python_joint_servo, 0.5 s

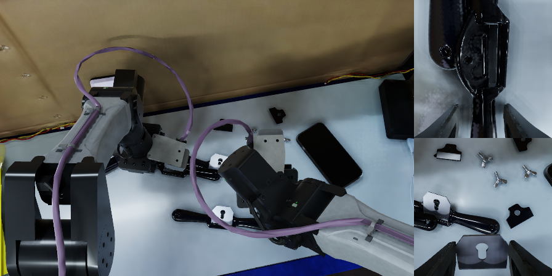R joints 37 86 46 -25 25 41, 304 -90 101, 57 -10 -82, -16 -99 1, 43. L joints -12 131 94 -55 10 100, 403 115 15, -6 -16 -99, -93 37 0, 37. Camera 112 50 739, 41 -8 -91, -19 -98 0
right.servo_j([0.646, 1.506, 0.811, -0.432, 0.441, 0.708])
right.gripper.move(0.043)
left.servo_j([-0.206, 2.280, 1.641, -0.961, 0.168, 1.747])
left.gripper.move(0.037)

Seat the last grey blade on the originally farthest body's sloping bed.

right.gripper.move(0.039)
left.servo_j([-0.206, 2.280, 1.635, -0.959, 0.168, 1.747])
left.gripper.move(0.027)
